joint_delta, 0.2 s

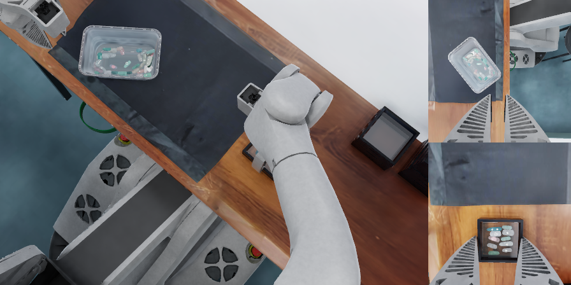R joints 6 -28 -112 -83 31 -51 56, 544 -133 24, 0 -1 -100, 100 -3 0, 86. L joints -65 66 158 -128 -31 43 -60, 408 311 177, 3 0 -100, -100 1 -3, 27. Camera 267 -212 1097, 19 17 -97, 65 -76 0

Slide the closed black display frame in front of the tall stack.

R508472489486492516502497 L500500500500500500500501
